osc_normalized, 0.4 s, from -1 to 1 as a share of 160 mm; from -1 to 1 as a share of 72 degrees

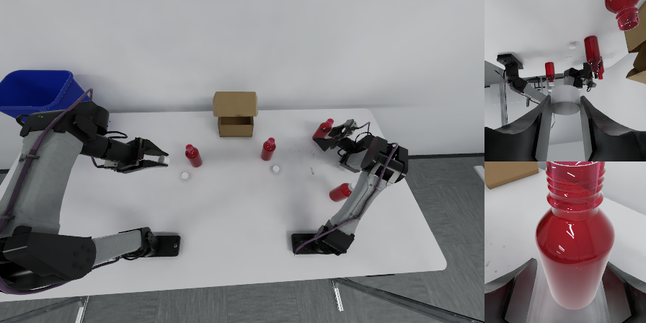R 486 -414 41, 65 76 2, 76 -65 -4, 73. L 241 232 244, 12 -52 -85, 99 4 12, 31. Camera -1 1 728, 44 -3 -90, -1 -100 3

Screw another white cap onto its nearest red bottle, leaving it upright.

[-0.002, -0.009, -0.005, 0.001, 0.004, -0.001, -0.41, 0.000, 0.000, 0.000, 0.000, 0.000, 0.000, 0.40]
